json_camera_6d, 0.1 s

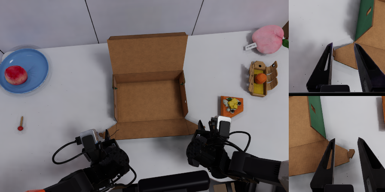R 205 92 796, -1 -56 83, 98 17 13, 31. L -140 125 782, -12 -56 82, 95 -31 -8, 31. Camera 870, 0 -34 -94
{"right": {"position": [0.205, 0.092, 0.796], "rotation": [0.214, -0.810, -0.546, 0.977, 0.169, 0.132], "gripper": 0.031}, "left": {"position": [-0.140, 0.125, 0.782], "rotation": [-0.301, -0.767, -0.566, 0.946, -0.313, -0.080], "gripper": 0.031}}

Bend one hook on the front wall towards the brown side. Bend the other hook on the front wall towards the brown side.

{"right": {"position": [0.212, 0.126, 0.799], "rotation": [0.590, -0.658, -0.467, 0.805, 0.433, 0.407], "gripper": 0.032}, "left": {"position": [-0.144, 0.157, 0.786], "rotation": [-0.659, -0.551, -0.512, 0.747, -0.561, -0.358], "gripper": 0.032}}
